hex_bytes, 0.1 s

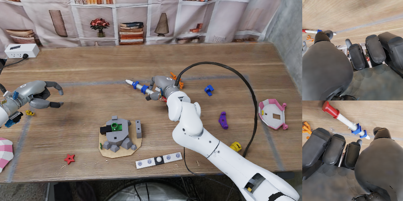R -6 767 568, -40 91 14, -33 0 -94, 37, tips -49 -141 234, -48 -187 234, -14 -138 140, 5 -143 133, 21 -150 124. L -351 721 506, 48 86 13, -26 0 96, 35, tips -67 146 221, -66 190 221, -32 150 130, -10 154 129, 2 168 110. Camera 875, 0 82 57, 100 0 0

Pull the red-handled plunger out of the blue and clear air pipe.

8787768358487D086E9508008008008008008008008008008008008008008008008008008008008008009BB800800800800800800800800800800800800800800800
